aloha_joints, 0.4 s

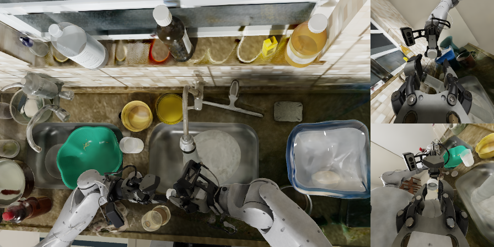R joints 67 -44 -55 -117 69 -30 29, 339 -10 339, 0 94 -35, 71 -25 -66, 27. L joints 62 -47 -62 -112 83 -33 42, 340 34 319, 1 -94 34, -71 -25 -66, 47. Camera 450 -194 1290, 9 16 -98, 3 -99 -16
[1.081, -0.815, -1.075, -1.956, 1.455, -0.576, 0.725, 0.39, 1.165, -0.772, -0.959, -2.036, 1.202, -0.518, 0.515, 0.22]

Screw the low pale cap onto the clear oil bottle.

[1.050, -0.858, -1.053, -1.967, 1.447, -0.577, 0.668, 0.39, 1.165, -0.772, -0.959, -2.035, 1.202, -0.518, 0.515, 0.13]
